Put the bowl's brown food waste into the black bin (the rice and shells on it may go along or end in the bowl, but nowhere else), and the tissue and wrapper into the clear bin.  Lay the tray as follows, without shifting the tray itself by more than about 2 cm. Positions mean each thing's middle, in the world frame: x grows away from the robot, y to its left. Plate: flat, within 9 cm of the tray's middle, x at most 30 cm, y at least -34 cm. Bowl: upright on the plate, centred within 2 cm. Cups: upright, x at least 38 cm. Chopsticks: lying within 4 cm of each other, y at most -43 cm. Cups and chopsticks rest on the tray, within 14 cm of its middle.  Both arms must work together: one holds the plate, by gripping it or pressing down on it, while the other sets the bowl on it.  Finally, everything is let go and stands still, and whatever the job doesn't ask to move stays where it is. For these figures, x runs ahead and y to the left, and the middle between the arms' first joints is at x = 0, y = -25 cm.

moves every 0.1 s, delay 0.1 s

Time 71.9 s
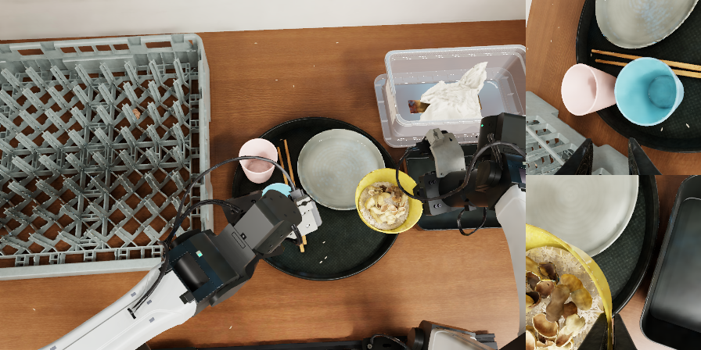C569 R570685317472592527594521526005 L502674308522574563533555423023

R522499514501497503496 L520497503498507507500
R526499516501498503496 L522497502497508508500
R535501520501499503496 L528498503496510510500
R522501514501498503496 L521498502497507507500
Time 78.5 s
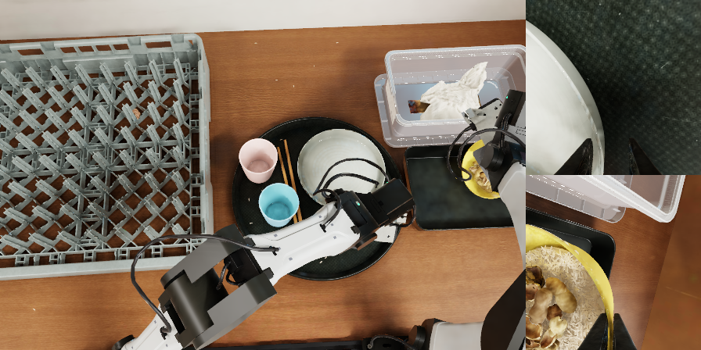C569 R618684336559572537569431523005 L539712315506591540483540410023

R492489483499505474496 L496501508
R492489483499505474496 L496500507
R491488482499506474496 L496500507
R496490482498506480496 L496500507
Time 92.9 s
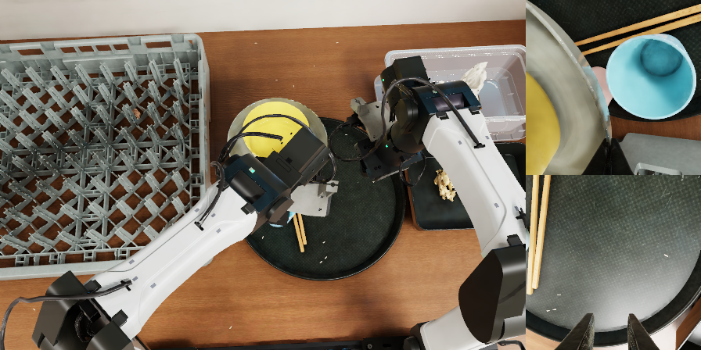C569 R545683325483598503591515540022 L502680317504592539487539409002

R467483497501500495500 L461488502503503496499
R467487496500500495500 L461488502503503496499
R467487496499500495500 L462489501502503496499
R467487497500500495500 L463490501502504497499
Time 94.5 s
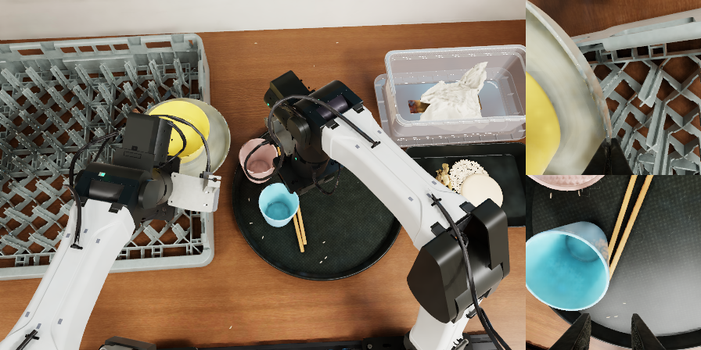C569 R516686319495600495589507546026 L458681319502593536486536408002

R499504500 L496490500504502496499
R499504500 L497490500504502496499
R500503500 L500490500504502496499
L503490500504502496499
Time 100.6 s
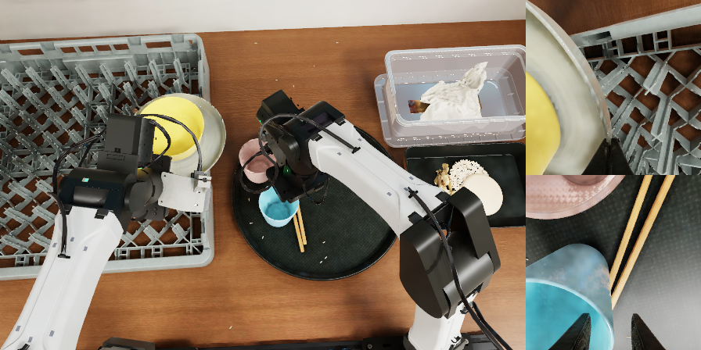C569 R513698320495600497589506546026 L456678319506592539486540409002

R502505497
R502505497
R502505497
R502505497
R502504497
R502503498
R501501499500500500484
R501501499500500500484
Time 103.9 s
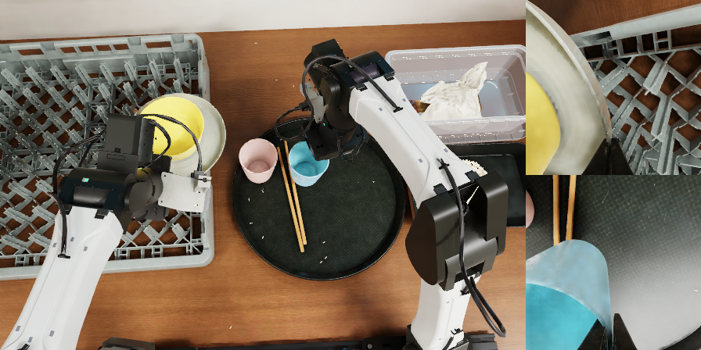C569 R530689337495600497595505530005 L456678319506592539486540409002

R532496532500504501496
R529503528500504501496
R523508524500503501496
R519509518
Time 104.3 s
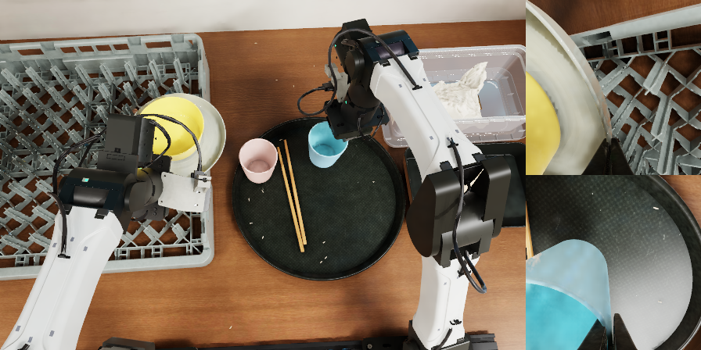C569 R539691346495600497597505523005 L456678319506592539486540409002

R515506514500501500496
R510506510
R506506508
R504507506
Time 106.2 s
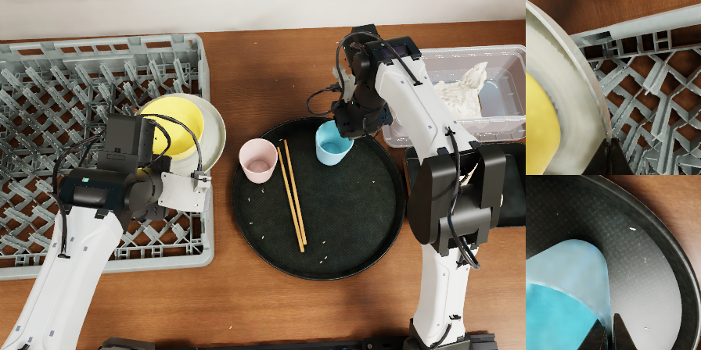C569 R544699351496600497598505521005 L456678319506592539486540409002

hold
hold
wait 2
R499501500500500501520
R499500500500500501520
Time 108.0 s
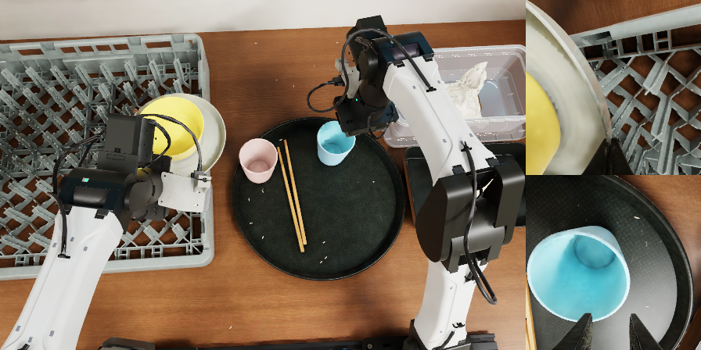C569 R542689348494600503597505522023 L456678319506592539486540409002

R481493472507504500505
R482496472509505500505
R479496465510505500500
R483491474509505500500
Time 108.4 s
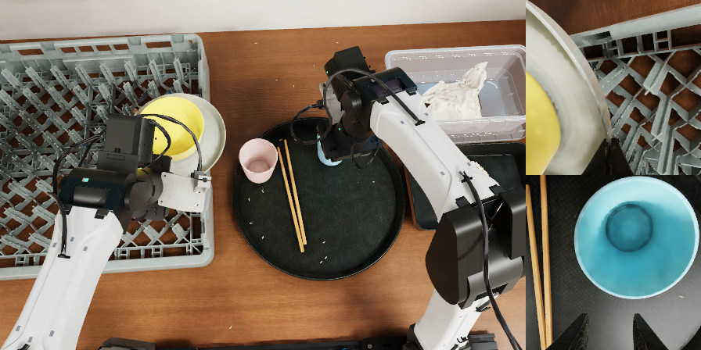C569 R533691336493599510597504523028 L456678319506592539486540409002

R484492475509505500500
R483496474510506500500
R480498467510505500500
R484494475509505500500
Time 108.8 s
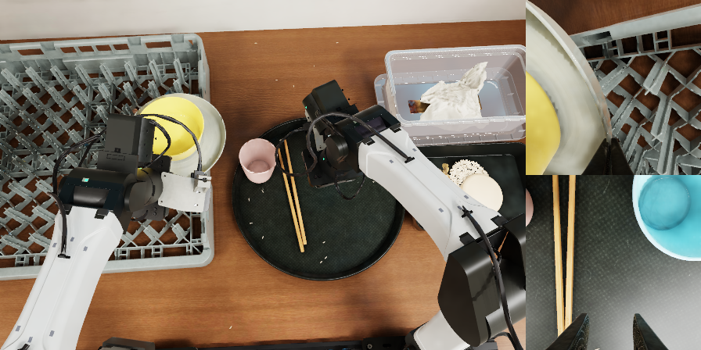C569 R527694326493598516597503523028 L456678319506592539486540409002

R486496477509506500505
R484500477510507500505
R482503472510506500500
R487499479509506501500
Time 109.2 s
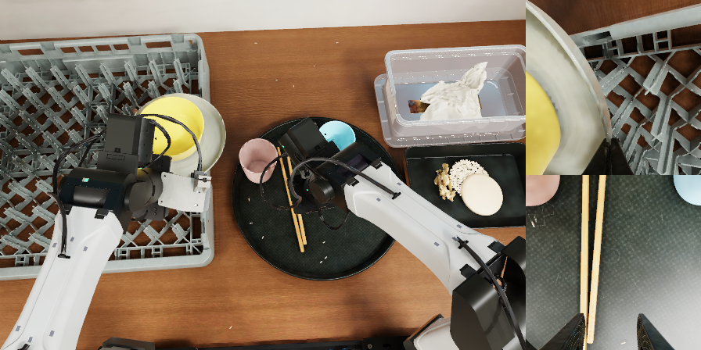C569 R520697317494597522597501523032 L456678319506592539486540409002

R494502489508507501500
R498505497507506501500
R499508498506505501500
R499507497505504500500
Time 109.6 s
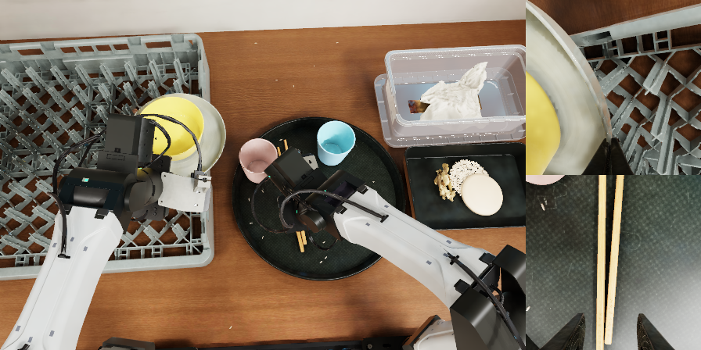C569 R517702312494596527598500520032 L456678319506592539486540409002

R499505498504503500500
R499503499504503500500
R499503499503502500500
R499504499503502499500
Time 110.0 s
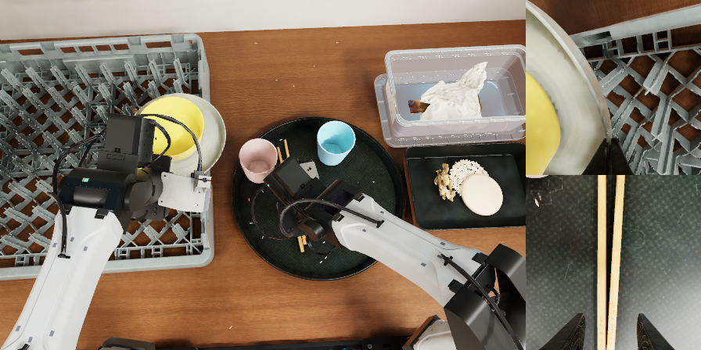C569 R517705311494596529598501519032 L456678319506592539486540409002

R499505499503502499500
R499506499503502499500
R500504499502502499500
hold
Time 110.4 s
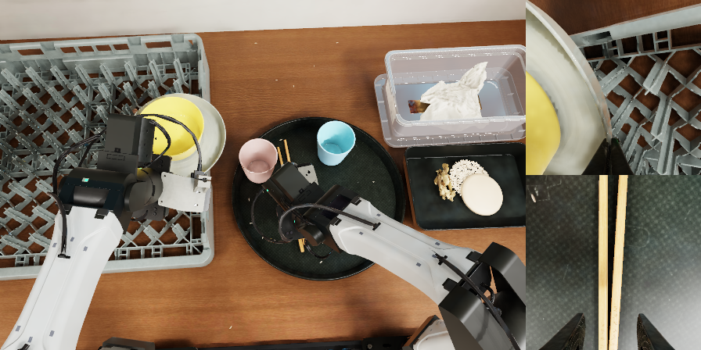C569 R517707311494595530598501519032 L456678319506592539486540409002

R499498500
R499497500502502500500
R499497501502502500500
R499497501
R499497501
R499497501
R499497501
R499497501
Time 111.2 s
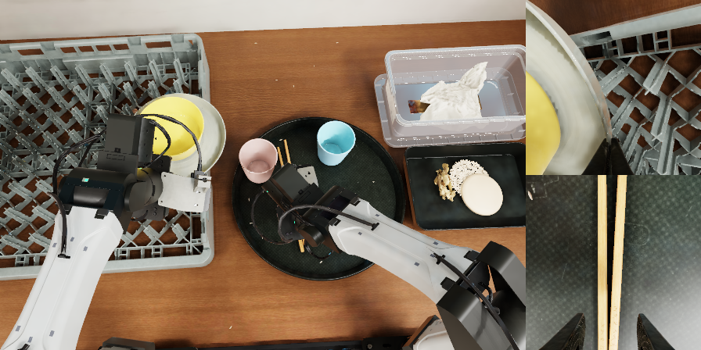C569 R517708311494595530598500518032 L456678319506592539486540409002

R500498501
R500498501
R500498501
hold
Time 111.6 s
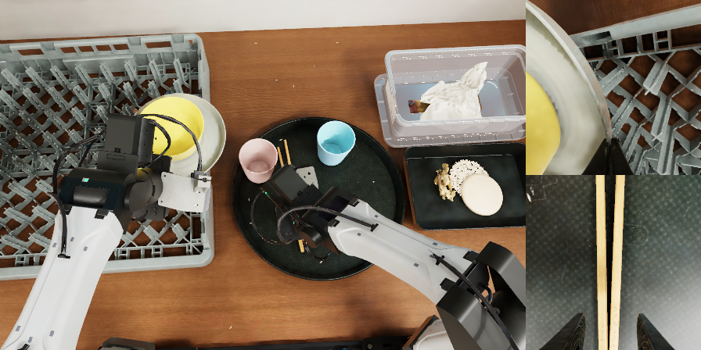C569 R517708311495595531599500517032 L456678319506592539486540409002

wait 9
R498505502
R497509503
R498513502500501499500
R500514499498501498500
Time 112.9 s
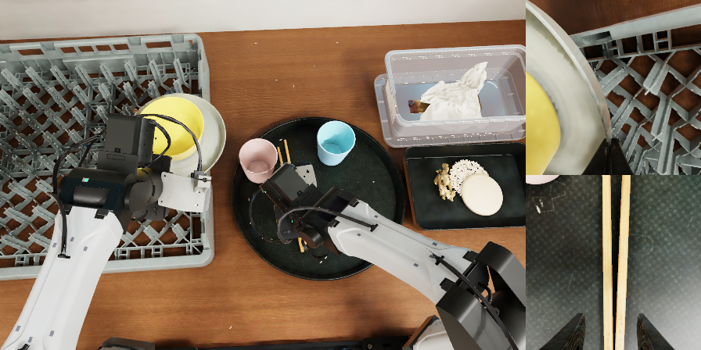C569 R515707312493594533599502517032 L456678319506592539486540409002

R502517499497501497500
R503517500498501497500
R503518500498501497500
R504518500497500497500
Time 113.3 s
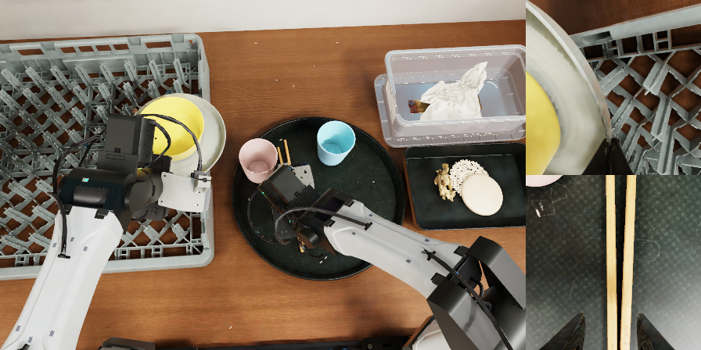C569 R515710313493594534599502517032 L456678319506592539486540409002

R503518500497500498500
R504515500497500498500
R504513498497500497500
R504511498497500498500
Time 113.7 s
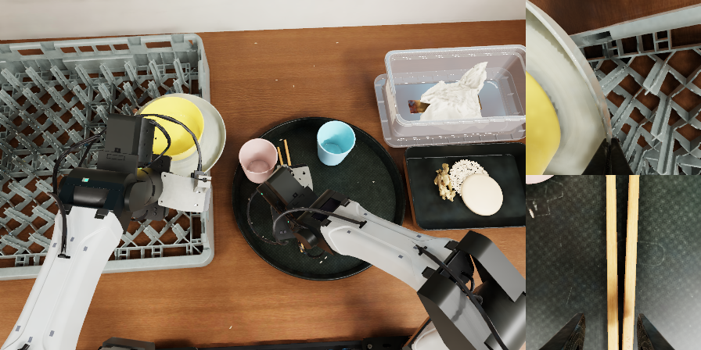C569 R514712314493594534599501516032 L456678319506592539486540409002

R504510499497500498500
R504510499497500498500
R504509498497500498500
R504509498497500498500
R504509498497500498500
R504509498497500498500
R504509498497500498500
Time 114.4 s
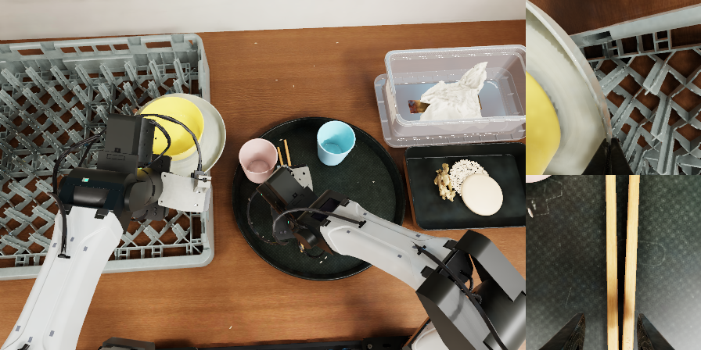C569 R514713313493594534599501516032 L456678319506592539486540409002

R503508498498500498500
R502505499
R501503499
hold
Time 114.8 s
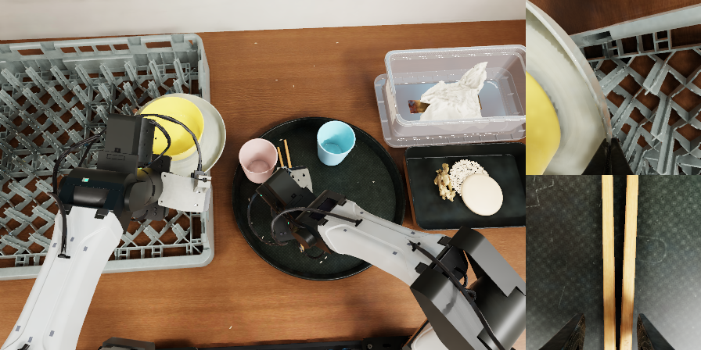C569 R515714313495594532599500516032 L456678319506592539486540409002

hold
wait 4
R500500500499500500467
R501500500499500500467
R500500500500500500490
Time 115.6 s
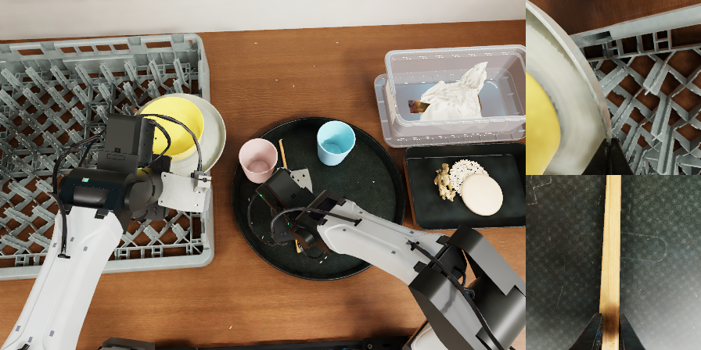C569 R515715313495595532599499516010 L456678319506592539486540409002

R499500500499500501492
R499500500499500501492
R499500500499500501492
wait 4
R495490504502500502491
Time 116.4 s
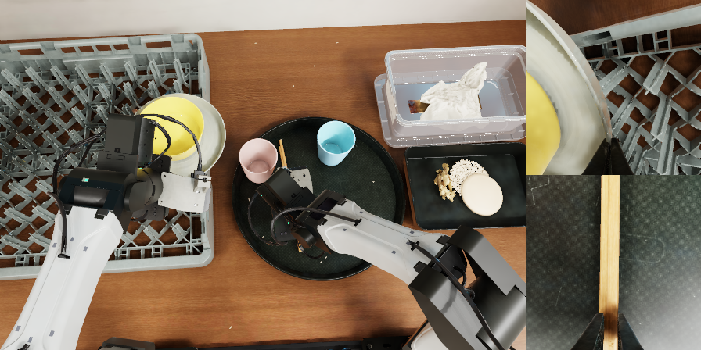C569 R515715313495595532599499516010 L456678319506592539486540409002

R491480508504499505491
R496458508504499504491
R502435506504500504491
R504418509507500506491
R503412511509500507491
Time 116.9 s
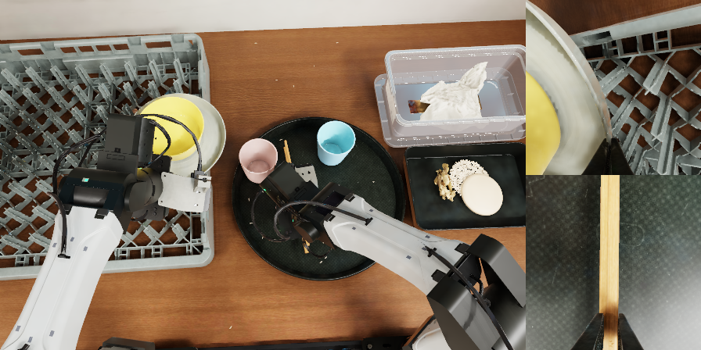C569 R518706312497596529599498516010 L456678319506592539486540409002

R515432508507501505491
R525452506506502504491
R532466504504503502491
R535477502503504501491
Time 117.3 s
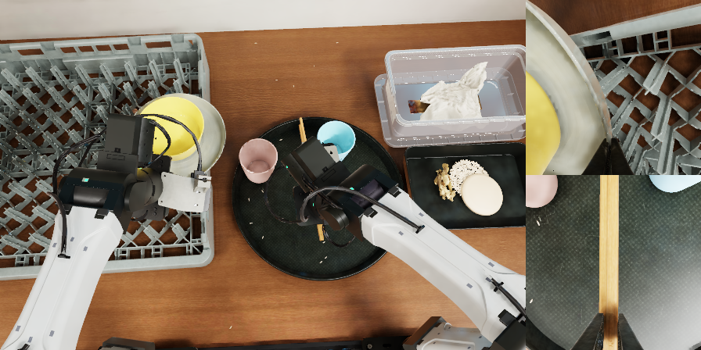C569 R525689313495595532599501512010 L456678319506592539486540409002

R537485500503504501491
R540491498502504500491
R529496495
R529498495501502499491
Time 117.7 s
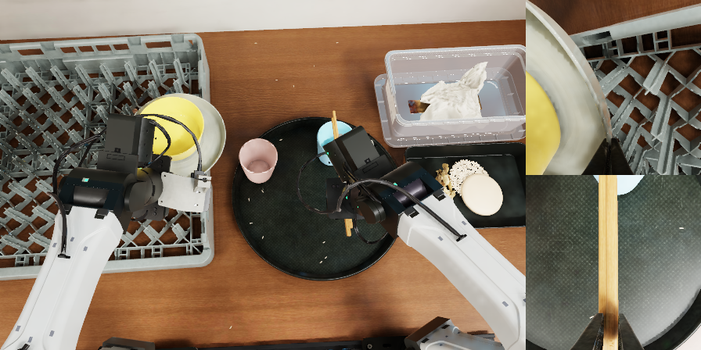C569 R537685314497594533600502504010 L456678319506592539486540409002

R533500494501502499491
R542500494501504499491
R528497496
R517510497501500499491
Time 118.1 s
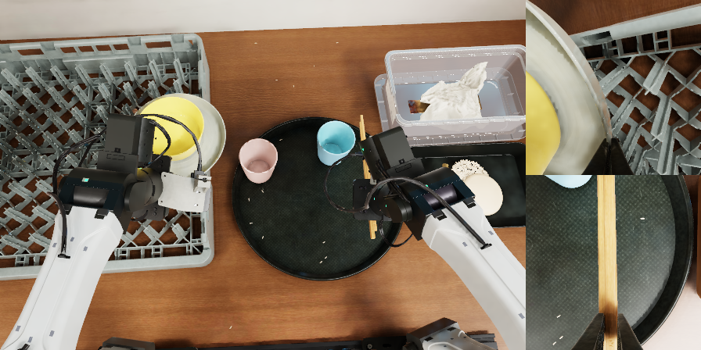C569 R549687313500595531600501497009 L456678319506592539486540409002

R511524496
R511532496500501499491
R505534496
R499532498
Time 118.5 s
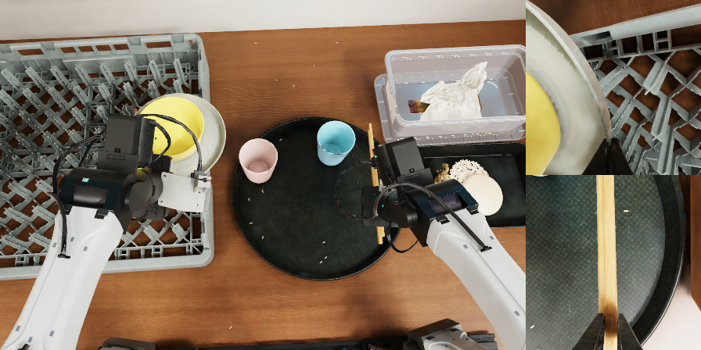C569 R553695313501595531600501496009 L456678319506592539486540409002

R497532497
R497527496
R497515497
R498512498
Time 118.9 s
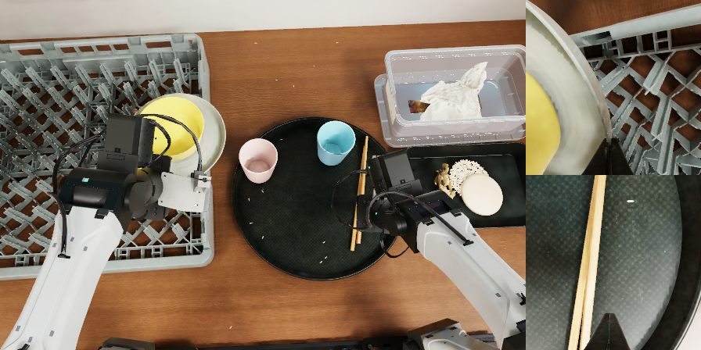C569 R553706313501595531600500496000 L456678319506592539486540409002

R498511500
R499512499
R499511498
R499509499
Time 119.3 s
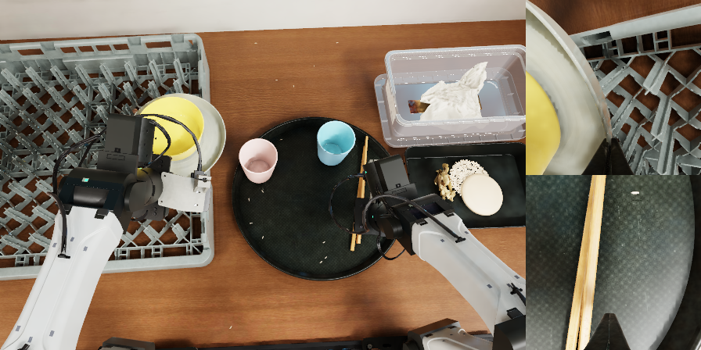C569 R553710313501595531600501496000 L456678319506592539486540409002

R499508498
R499508498
R499508499
R499505499
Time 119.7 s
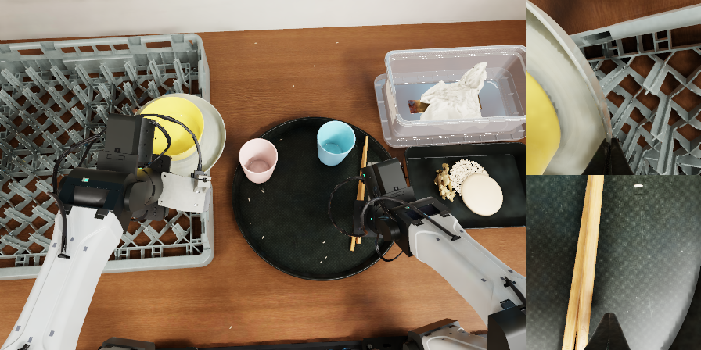C569 R553713312501595531600501496000 L456678319506592539486540409002

R499502499
hold
hold
hold
R497490506505500500500
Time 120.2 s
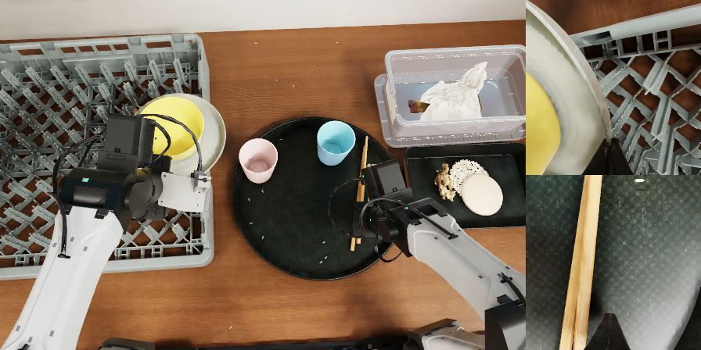C569 R553714312501595531600501496000 L456678319506592539486540409002

R496481511508500501500
R494470509507501501500
R491460507505502501500
R480469506503504500500
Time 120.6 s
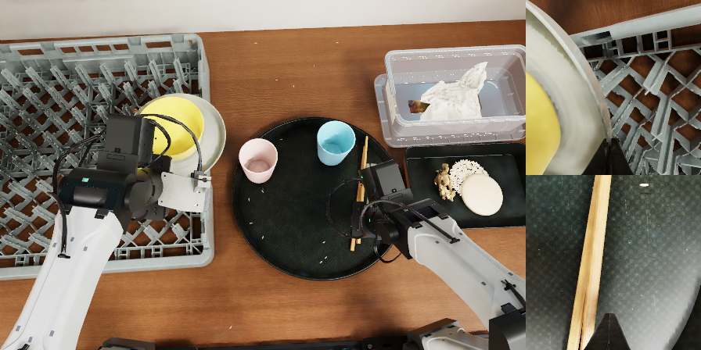C569 R552711312501595531600501496000 L456678319506592539486540409002

R472482508504505500500
R477492505502506500500
R488503503501507499500
R493505506502506499500
